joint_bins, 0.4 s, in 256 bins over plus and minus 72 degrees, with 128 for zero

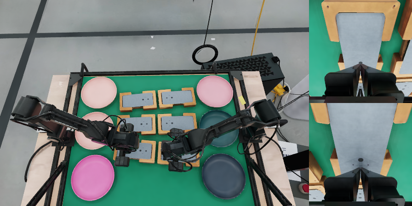R joints 15 108 67 -28 7 19, -88 -62 42, 3 39 -92, -100 8 0, 0. L joints -13 93 54 -26 -3 -8, -73 111 67, -4 -41 -91, 100 -9 -1, 0. Camera -274 -6 989, 42 1 -91, -1 -100 -2

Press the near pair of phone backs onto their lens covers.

128 128 128 128 128 128 0 130 151 147 129 129 129 0
